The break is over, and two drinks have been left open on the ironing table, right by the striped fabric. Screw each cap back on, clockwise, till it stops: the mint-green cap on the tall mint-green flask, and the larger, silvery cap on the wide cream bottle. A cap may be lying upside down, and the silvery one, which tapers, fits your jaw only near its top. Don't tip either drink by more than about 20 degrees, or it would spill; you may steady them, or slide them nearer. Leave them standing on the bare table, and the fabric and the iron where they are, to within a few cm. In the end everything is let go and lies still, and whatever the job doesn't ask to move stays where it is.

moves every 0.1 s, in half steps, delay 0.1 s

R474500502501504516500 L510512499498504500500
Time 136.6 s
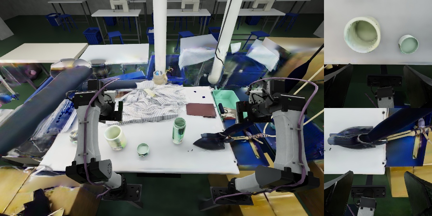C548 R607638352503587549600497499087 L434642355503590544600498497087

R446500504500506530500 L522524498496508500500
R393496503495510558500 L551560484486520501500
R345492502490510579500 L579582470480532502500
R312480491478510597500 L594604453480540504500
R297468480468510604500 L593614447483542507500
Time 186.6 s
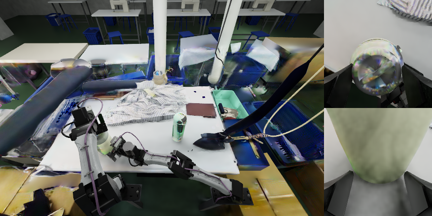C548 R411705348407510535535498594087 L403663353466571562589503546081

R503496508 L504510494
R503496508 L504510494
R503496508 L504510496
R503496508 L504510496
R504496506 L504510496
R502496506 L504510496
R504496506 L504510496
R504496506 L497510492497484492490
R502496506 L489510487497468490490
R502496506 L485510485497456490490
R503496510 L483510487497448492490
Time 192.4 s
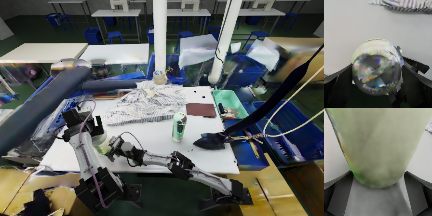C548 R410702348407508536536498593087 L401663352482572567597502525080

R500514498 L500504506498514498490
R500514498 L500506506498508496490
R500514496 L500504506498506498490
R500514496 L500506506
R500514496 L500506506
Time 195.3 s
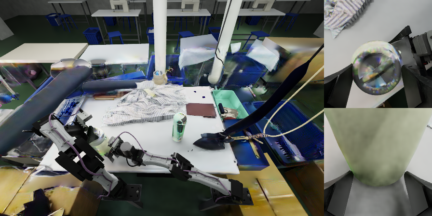C548 R408704347406510534534499594087 L401662350549564559577501436080

R502498506 L494510475489514513490
R502498504 L492510477489512511490
R502498504 L492510477487510511490
R502498504 L492510477487510511490
R502498504 L492510477487510511490
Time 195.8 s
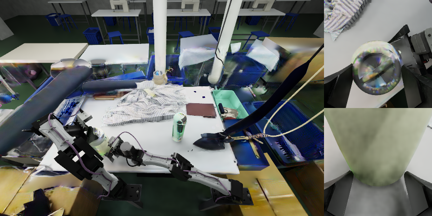C548 R408704347406510534534499594087 L402662350550564558574502433080

R502498504 L492510477487510511490
R502498504 L492510477487510511490
R502498504 L492510477487510511490
R502498504 L492510477487510511490
R502498504 L492510477487510511490
R502498504 L492510477487510511490
R502498504 L497506490494504505490
R502498504 L502502502500500500490
R502498504 L500502502500500500514
R502498504 L500502500500500502509
R502498504 L496504498498500502508
R502498504 L496496500
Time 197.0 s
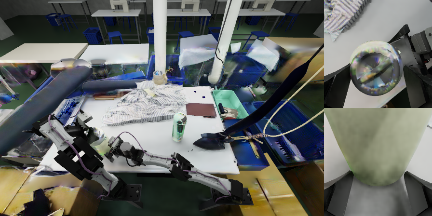C548 R408704347406510534534499594087 L402663350551563558574503433087

R502498504 L498494500
R502498504 L498494500
R502488502504502504500 L494488496496492500500
R504480502505502508500 L495482490494488498500
R514470499505500510500 L487468481494478498500
R521444494507500515500 L482452470492468495500
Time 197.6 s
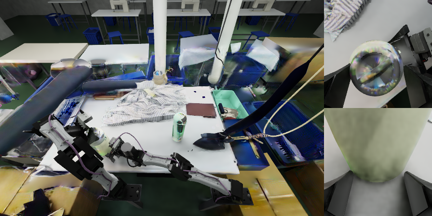C548 R409707347406508534534499594087 L401663350550563559575501434088

R537440487505500510500 L479434460494456498500
R548438480505500510500 L485412459498452500500
R562436473505500510500 L495396459504450504500
R571434468505500510500 L499390462505450506500
R577436464505500510500 L503408468507462507500
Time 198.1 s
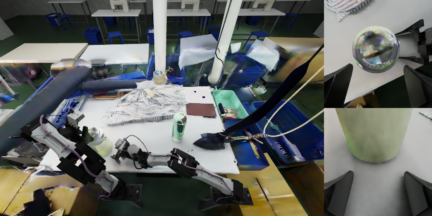C548 R422707344407510535535499594087 L397653341533566567591497458088

R577438464503500508500 L504424478509472509500
R561446471504500506500 L505448490509484507500
R542452477504500504500 L504460496509492507500
R519452487504500506500 L502466500509496507500
R507452491503500508500 L502466500509496509500
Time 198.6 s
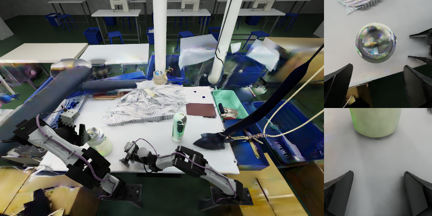C548 R434707339407513534535499594087 L397648339526566570595498467088

R500450494503500508500 L502466502509496509500
R498450494503500508500 L502466502509496509500
R498452494503500508500 L502468502509498509500
R498452494503500508500 L502476502507500507500
R496452496503500508500 L500488504506500502500
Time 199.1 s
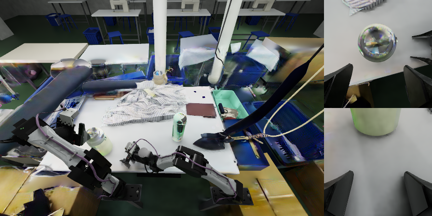C548 R435707339407513534535499594087 L397645338522566572595501469088

R494452498503500508500 L500496504
R494460498503500508500 L500500504
R496478500 L500500504
R498496500 L500500504
R500504502
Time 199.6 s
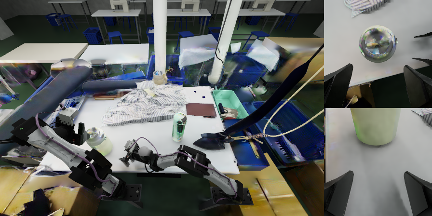C548 R435700339407509535535499594087 L397644338522565573595502469088

R500504500
R500504500
R500504500 L498504502
R500506500 L498504502
R500508500 L498504502
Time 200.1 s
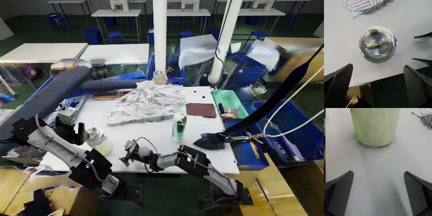C548 R435700339407508535535499594087 L397643338522564573595502469088

R500508500 L498504502
R500508500
R500510500 L498504502
R500508500
R500508500
R500508500 L496500502
R500508500 L496498502
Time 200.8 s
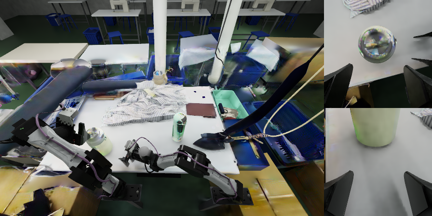C548 R435700339407508535535499594087 L398644338523564573595501469088

R500508500 L496498502
R500508500 L496498502
R500508500 L496498502
R500508500 L496498502
R500508500 L496498502
R500508500 L496498502
R500508500 L496498502
R500508500 L496498502
R500508498 L496498502
R500506498 L496498502
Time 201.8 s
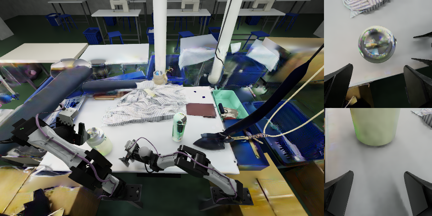C548 R435700339407508535535499594087 L398644338523564573595501469088

done
